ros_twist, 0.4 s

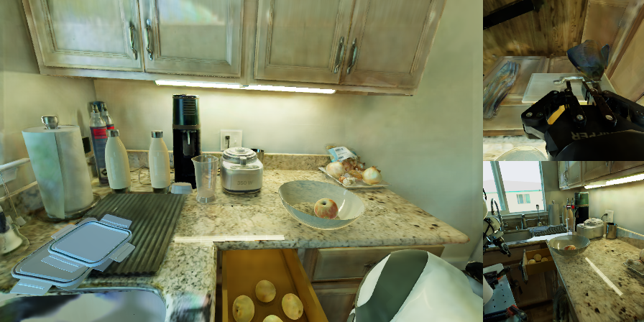R 203 487 -23, 37 -12 -92, 31 95 1, 21. Camera 89 679 439, 86 -39 -32, -40 -92 5

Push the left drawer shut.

twist: {linear: {x: 0.049, y: -0.016, z: -0.165}, angular: {x: -0.10, y: -0.26, z: -0.01}}
gripper: {position: 0.022}
